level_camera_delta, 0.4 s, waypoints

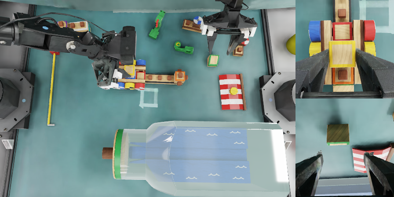R 238 602 289, -1 87 -49, 100 -2 -6, 51. L -57 578 211, 53 85 -2, -4 1 -100, 30. Camera 667, 1 98 21, 100 -1 0

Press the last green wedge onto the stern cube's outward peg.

R497503498500498502499 L500500500500500500470
